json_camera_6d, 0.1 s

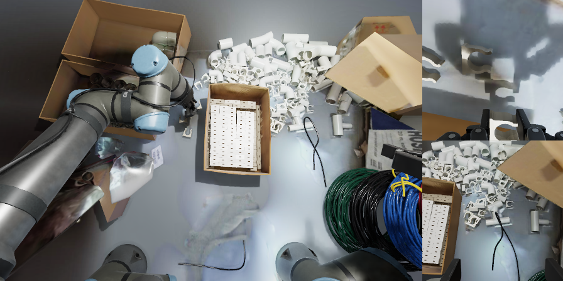R 357 13 336, -3 -29 96, 100 -4 2, 88. L -65 -133 710, 23 14 96, -19 -96 19, 30. Camera 730, 1 -17 -99
{"right": {"position": [0.357, 0.013, 0.336], "rotation": [-0.031, -0.956, -0.292, 0.999, -0.038, 0.017], "gripper": 0.088}, "left": {"position": [-0.065, -0.133, 0.710], "rotation": [-0.955, 0.223, 0.195, -0.187, -0.965, 0.185], "gripper": 0.030}}

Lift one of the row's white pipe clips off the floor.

{"right": {"position": [0.357, 0.013, 0.336], "rotation": [-0.031, -0.956, -0.292, 0.999, -0.038, 0.017], "gripper": 0.088}, "left": {"position": [-0.069, -0.132, 0.694], "rotation": [-0.937, 0.212, 0.277, -0.159, -0.967, 0.200], "gripper": 0.000}}
